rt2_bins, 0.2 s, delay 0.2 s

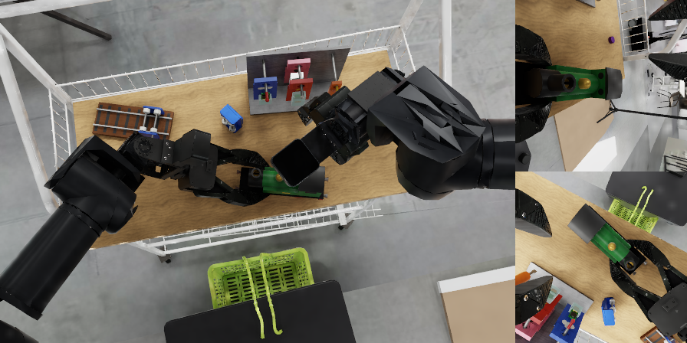R 420 -186 199, 19 8 -98, 88 42 20, 54. L 389 -89 80, -28 -82 -50, -95 32 1, 48. Camera 205 -27 979, 23 -6 -97, -24 -97 0

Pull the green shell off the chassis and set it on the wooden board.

0 121 135 124 140 137 103 91 128 128 128 128 128 128 241
